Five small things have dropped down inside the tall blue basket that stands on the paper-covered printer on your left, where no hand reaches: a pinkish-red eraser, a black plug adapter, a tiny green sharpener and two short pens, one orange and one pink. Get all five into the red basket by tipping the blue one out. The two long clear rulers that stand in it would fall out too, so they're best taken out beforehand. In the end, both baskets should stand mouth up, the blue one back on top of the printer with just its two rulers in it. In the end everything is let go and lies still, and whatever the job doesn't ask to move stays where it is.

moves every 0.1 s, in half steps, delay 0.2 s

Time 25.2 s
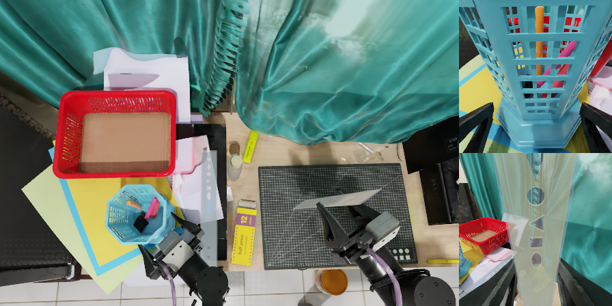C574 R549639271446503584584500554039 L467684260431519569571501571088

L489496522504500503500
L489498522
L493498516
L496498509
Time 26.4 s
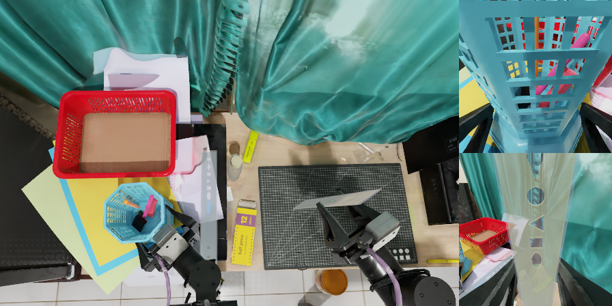C574 R549639271446503584584500554039 L464683264430517570571500571088

hold
L500502500498496501500
L500502500498492501500
L500502500500488500500
L496502497500486500500
L495502498500488500500
L491504500500492500500
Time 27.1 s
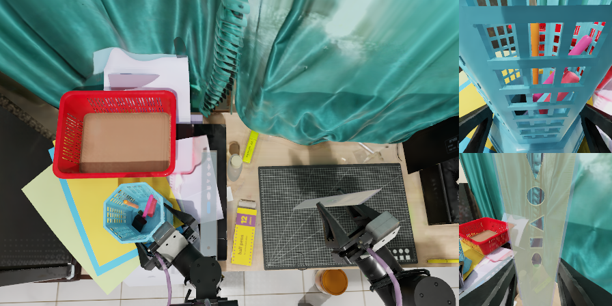C574 R549639271446503584584500554039 L463683265427517567568501573088

L493504499
L497504499
L501504497
L500504496
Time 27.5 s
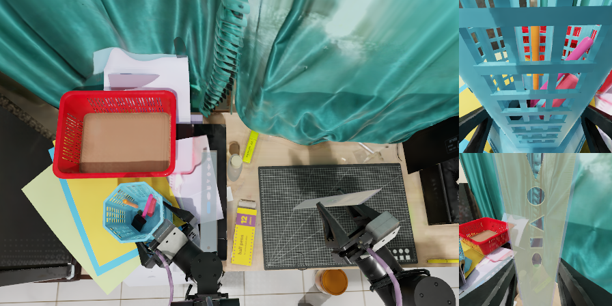C574 R549639271446503584584500554039 L463683265426516565566501575088

L500504496
L500504496
L500504496
L500504496
L500504496
L501504497
L499504498
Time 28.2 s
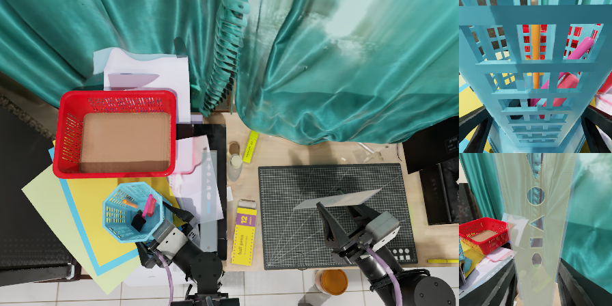C574 R549639271446503584584500554039 L463683265426516565566500575088

hold
hold
hold
L502502499498500501488
L502502499498500501488
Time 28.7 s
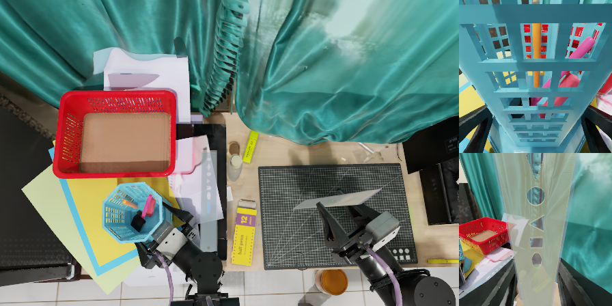C574 R549639271446503584584500554039 L462683265425516565565500576088

L500502500498500501490
L499504498498500501491
L500502500500500500491
L502486499
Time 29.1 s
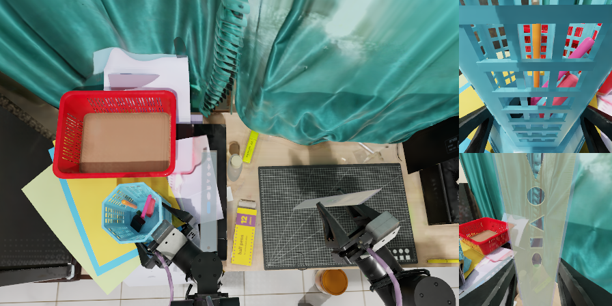C574 R549639271446503584584500554039 L462683265425516564565500576086

L502470499
L500438500
L500406500
L493376504502502504490
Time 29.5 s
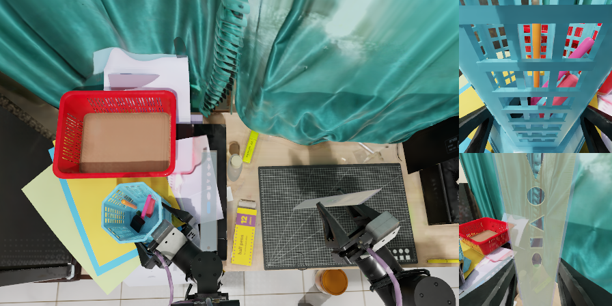C574 R549639271446503584584500554039 L462680264425519563565503576086

L487368505499502507490
L470392507482504517490
L454416512468504525490
L439442513453506535490
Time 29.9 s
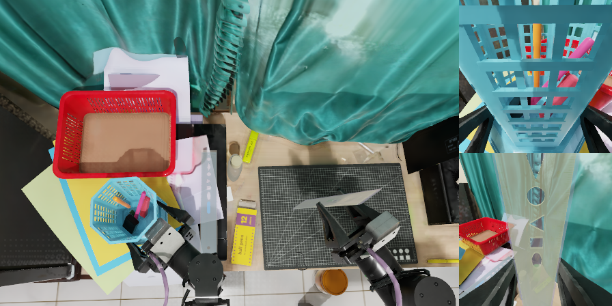C574 R549639271446503584584500554039 L461664264424517563565505576086

L435452515447510541490
L433446519446512543490
L432436521450514546490
L432428526454516548490
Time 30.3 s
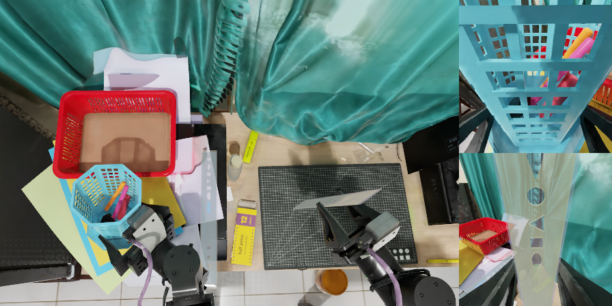C574 R549639271446503584584500554039 L450663263421525556561539569086

L432428526454516548490
L439432527461516544490
L448436526466516542490
L463436525480514534490
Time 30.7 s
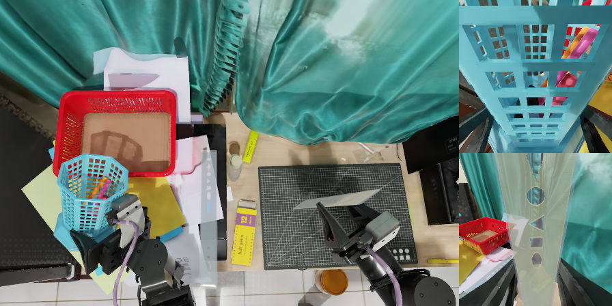C574 R549639271446503584584500554039 L438660264418526552553568550086

L472436524489512526490
L484434525503510519490
L489434522513508516490
L493436520518506513490
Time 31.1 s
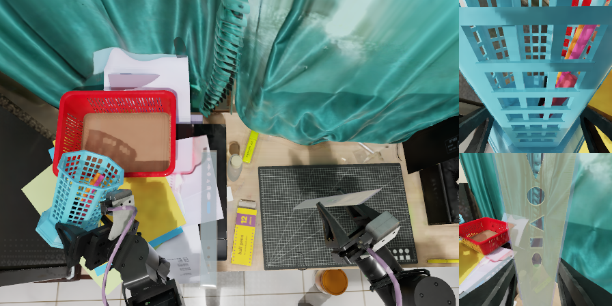C574 R549639271446503584584500554039 L434660265418527551548581534086

L492438518519504510490
L492436518522504511490
L492436518524504510490
L493438516523502508490
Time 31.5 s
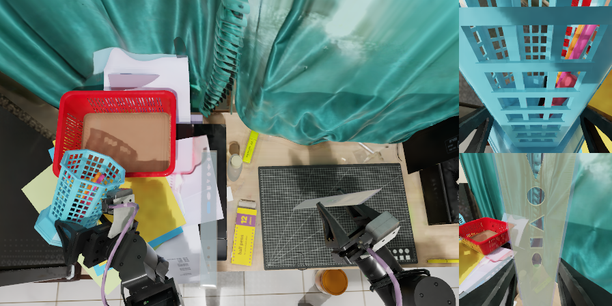C574 R549639271446503584584500554039 L434660265419527551547582531086

L494444515521502509490
L498454508517502506490
L499466503512500505490
L500478500508500502490
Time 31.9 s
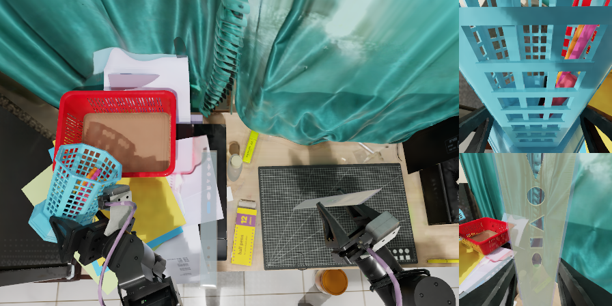C574 R549639271446503584584500554039 L433655267419522554546582536086

L499488498
hold
hold
L500504500
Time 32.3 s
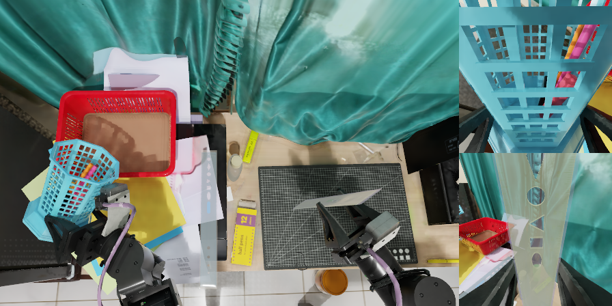C574 R549639271446503584584500554039 L433652267418518555544581539086

L502504499
L502504499
L500504500
L502504499
L502504499
hold
L502504499
L499502503492500502490
L498500505485498506490
L497496511470498512490
L496494514458496519490
L493496516445494524490
L496504518433494528490
